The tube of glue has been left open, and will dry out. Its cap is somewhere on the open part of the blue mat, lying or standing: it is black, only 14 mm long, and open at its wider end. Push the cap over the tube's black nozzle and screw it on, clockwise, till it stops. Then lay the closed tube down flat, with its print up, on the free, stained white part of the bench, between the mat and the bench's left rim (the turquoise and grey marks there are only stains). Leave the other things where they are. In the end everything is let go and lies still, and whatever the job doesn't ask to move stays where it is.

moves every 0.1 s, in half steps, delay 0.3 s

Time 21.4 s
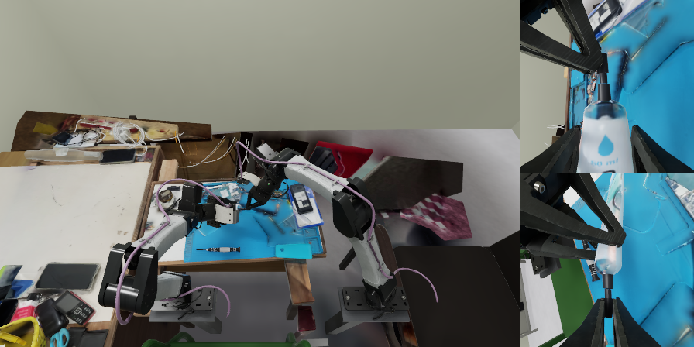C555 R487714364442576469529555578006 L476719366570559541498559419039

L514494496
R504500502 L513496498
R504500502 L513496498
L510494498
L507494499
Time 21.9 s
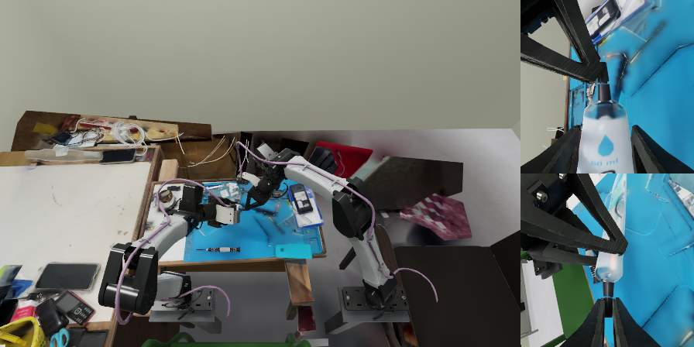C555 R487714363442575468529556578006 L477719365571559540497558419039

R500498504 L506494501
L506494501
L506494501
L506494501
L506494501
R501498503504500502519 L506494501
R501498503504500502519 L506494501
R504498500506508510513 L501494503
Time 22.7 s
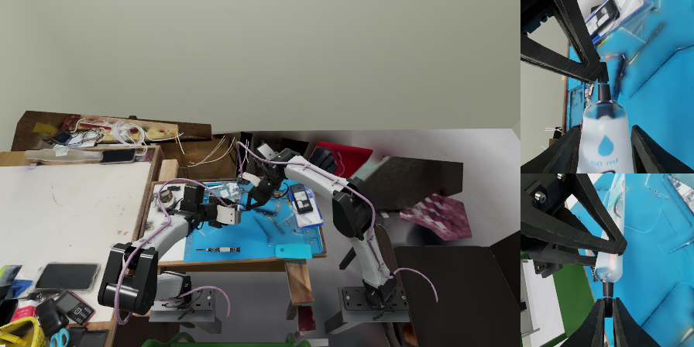C555 R487714363442575468529556578006 L477719365571559539497558418039

R511496492506516519500 L485500515502490505490
R512494490509524530500 L483502516503490506490
R506490497511526535500 L487500516504492505490
R502492501510528537500 L486500518504492505490
R491480513513530543500 L487504511502492505490
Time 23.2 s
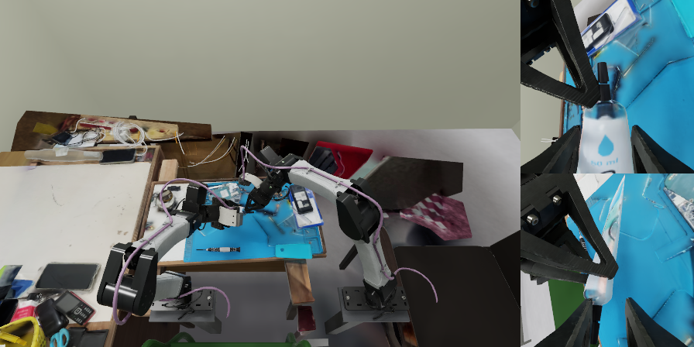C555 R488716362432570477528554580025 L480718362574557535495558418039

R487466520518530548506 L490506506500494504490
R486458522520530549506 L495504502
R485454524521530550505
R485454524523532551500
R488454523523532551500
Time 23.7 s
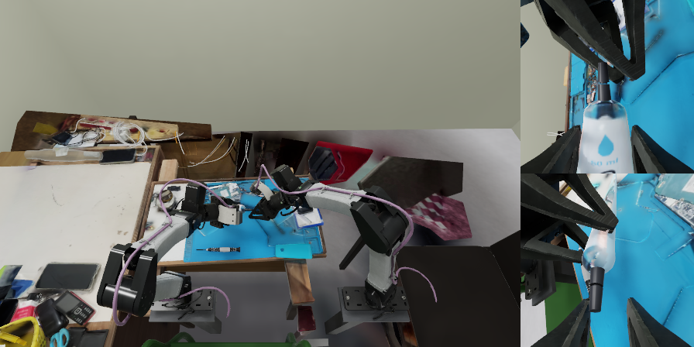C555 R490720360417555494531556577031 L479718364571558540497559420039

R489450521523532551500
R485446519520524540500
R485450519515516528500
R486464518510510516500
R493484510505506507500
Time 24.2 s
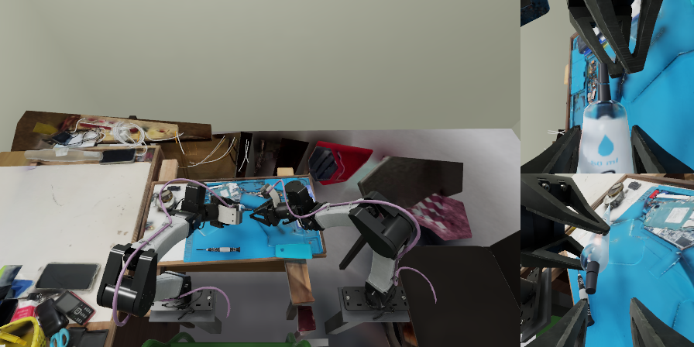C555 R490717361407533514531555578032 L479718365571558540497559420039

R495496504
R497504501
R498506499
R498508499
R500508500
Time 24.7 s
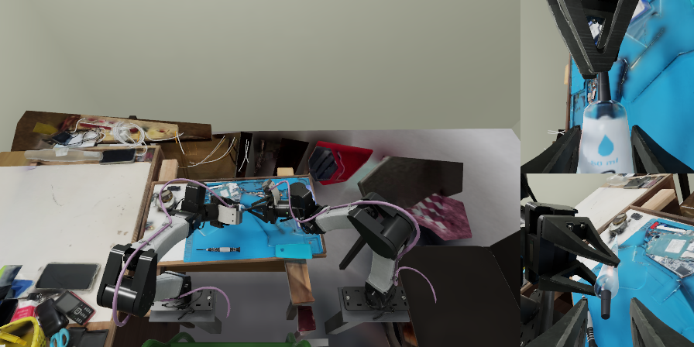C555 R489713363405527518530554579032 L479718365571558540497559420039

R501508498
R501506498
R501506498
R501506498
R501506498
R501504498
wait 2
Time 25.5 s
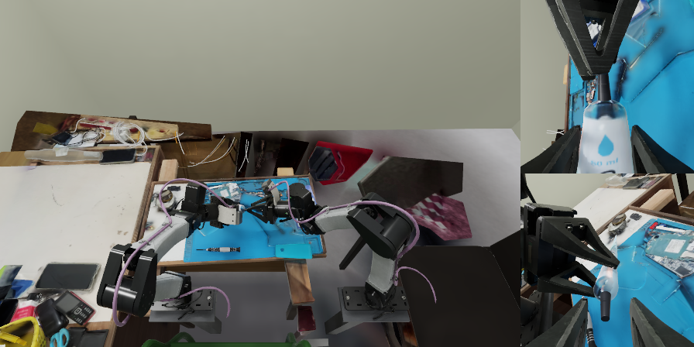C555 R489714363406527518531554579032 L479718364571558539497559419039

R501502498543488491500
R501502498585476484500
R500502500621466476500
R500500500640462474500
R500500500650458473500
R500500500655458471500
R500500500658456470500
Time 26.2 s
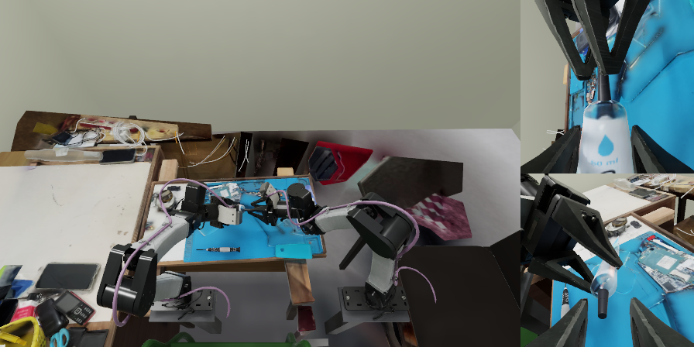C555 R489714363406528519522511597032 L479718364571558539497559419039

R500500500658456470500
R500500500658456470500
R500500500658456470500
R500500500658456470500
R500500500658456470500
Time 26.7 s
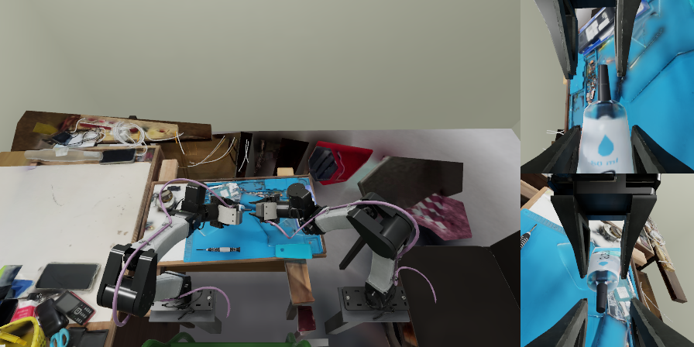C555 R489714363406528519493427568032 L479718364571558539497559419039

R500500500615468479500
R500500500570480487500
R500500500535490494500
R500498500518494496500
R500500500510496498500
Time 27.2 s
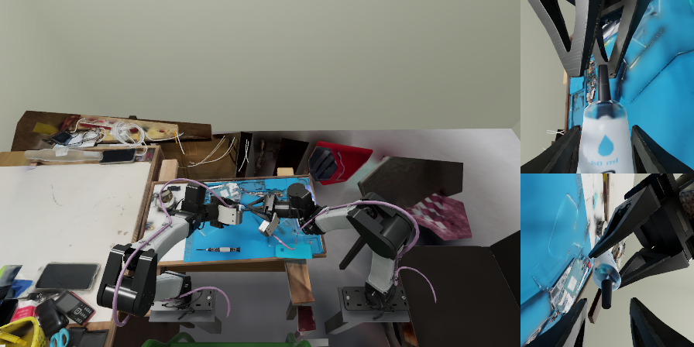C555 R489714364406527519471405490032 L479718364571558539497559419039

R500498500505498498500
hold
hold
hold
hold
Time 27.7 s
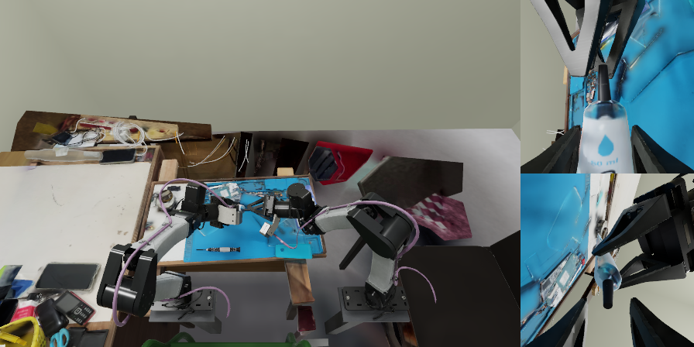C555 R489714364406527519470406483032 L479718364571558539497559419039

hold
hold
R498496499
R497494501
R497494501
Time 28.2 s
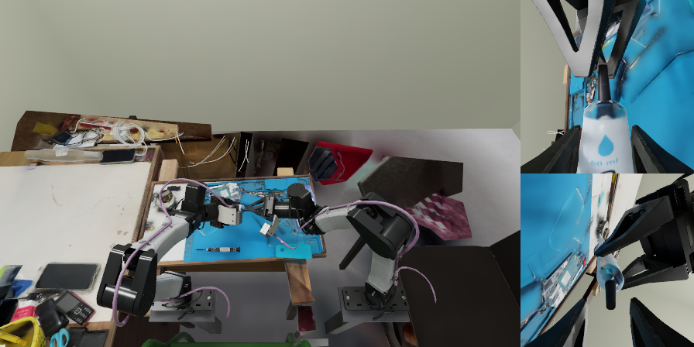C555 R489714363406528519469406484032 L479718364571558539497559419039

R498496495501500503486
R497498489501500503486
R497498489501500503479
R499498493501500503487
hold
hold
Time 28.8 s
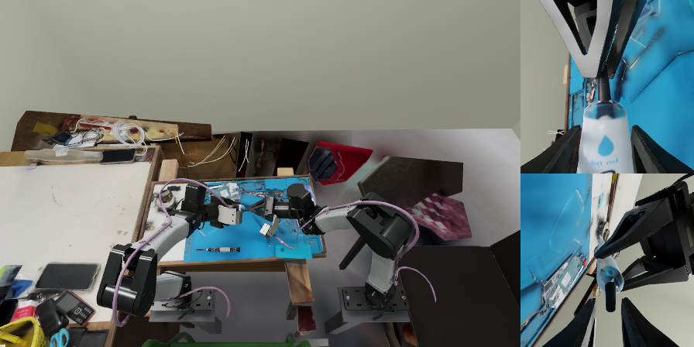C555 R488714362406528518469406484009 L479718364571558539497559419039

hold
hold
hold
hold
hold
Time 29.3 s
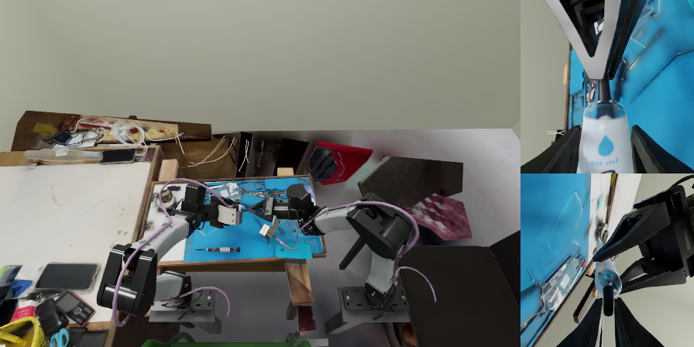C555 R488714362405527518470406484008 L479718364572558539497559419039

hold
hold
R497502501
R490504502
R487504502456512506500
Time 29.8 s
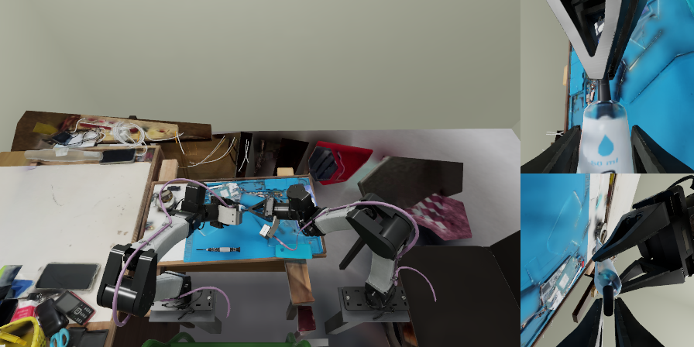C555 R488714362405526519470406484008 L479718364572558539497559419039

R485506503413524515500
R482506504376532521500
R479506505358538525500
R478504504349540529500
R478502504345542529500 L502498501
R476500503342542530500 L504496502
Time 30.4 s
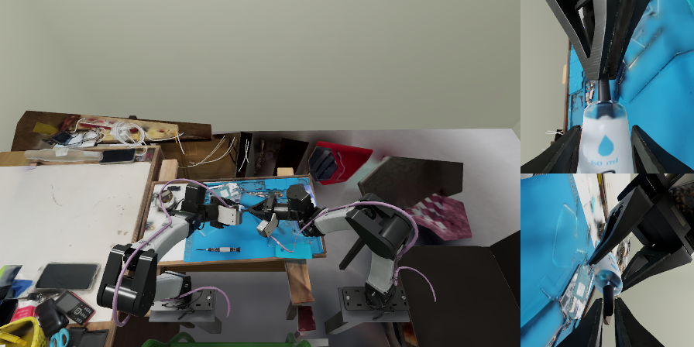C555 R488715362406528520479407531008 L478719364571559539497559419039

R500500500500500500500 L505492503
R500500500500500500500 L507490504505504496490
R500500500513496498500 L508490502502504496490
L508492502502504496490
L508492502
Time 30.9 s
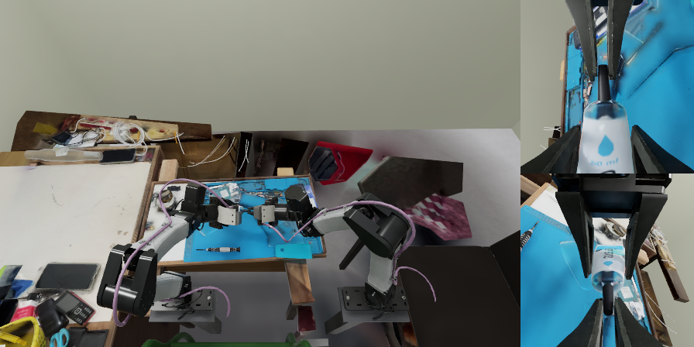C555 R487716362406529520496434575008 L478719364570560539497558418039

R499500497487502502500 L505492503
R498500499475506505500 L505492503
R498500499472508506500 L505492503
R498500499473506504500 L505492503
R498498499482504504500 L505490503
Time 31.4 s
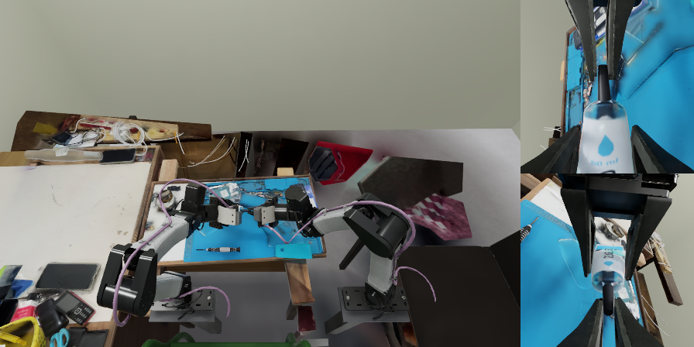C555 R488716362406529520498438578008 L478719364570560539497558418039

R498498499485504503500 L505490503
R498498499489502503500 L505490503
R498498499490502502500 L503490504
R497498501490502502500 L503490504
R498498499490502502500 L503492504
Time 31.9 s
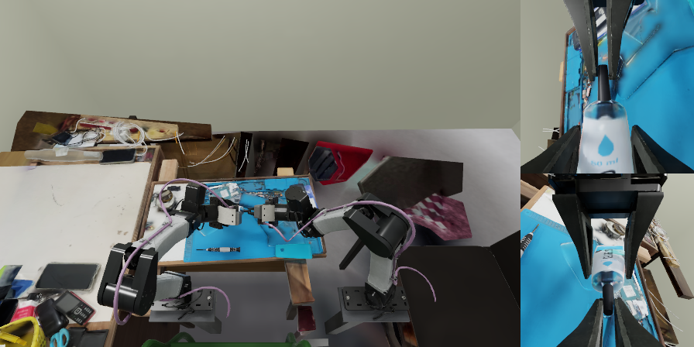C555 R488716362406529520501444583008 L478720364570560539497557418039

R498500499493500501500 L503492504
L503492504
L503492504
L503492504
R500500500498500499522 L502494505
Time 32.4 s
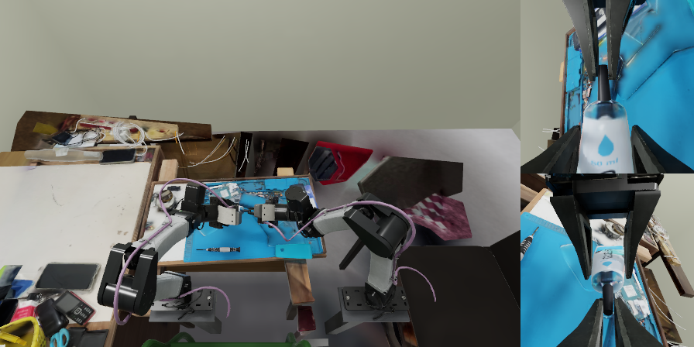C555 R488716362406529520502446584008 L478719364570560538497557418039

R501500498498500499522 L500494504
R521494495503498499524 L496500503
R540490489505496498511 L489520494495494506490
R554480488507498499507 L472526492489486508490
R557472490507498499500 L456528493484478510490
